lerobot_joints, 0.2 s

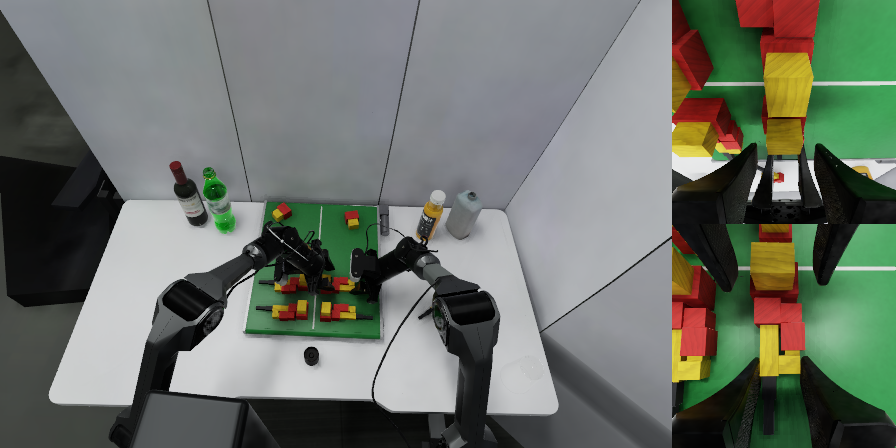R joints 15 125 -81 42 50 -105, 395 -99 49, 1 55 -84, 100 -1 1, 31. L joints -32 127 -99 -31 51 -104, 392 -29 88, 3 -51 -86, 100 0 4, 50. Camera -88 -39 1027, 57 0 -82, 4 -100 3
{"right_j1.pos": 14.6, "right_j2.pos": 125.1, "right_j3.pos": -80.6, "right_j4.pos": 42.2, "right_j5.pos": 49.8, "right_j6.pos": -105.4, "right_grip.pos": 31, "left_j1.pos": -31.6, "left_j2.pos": 127.3, "left_j3.pos": -99.4, "left_j4.pos": -31.3, "left_j5.pos": 50.7, "left_j6.pos": -103.5, "left_grip.pos": 50}

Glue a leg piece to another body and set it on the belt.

{"right_j1.pos": 14.1, "right_j2.pos": 125.2, "right_j3.pos": -81.0, "right_j4.pos": 40.9, "right_j5.pos": 49.9, "right_j6.pos": -104.9, "right_grip.pos": 0, "left_j1.pos": -31.1, "left_j2.pos": 127.6, "left_j3.pos": -98.9, "left_j4.pos": -30.5, "left_j5.pos": 51.2, "left_j6.pos": -103.2, "left_grip.pos": 50}
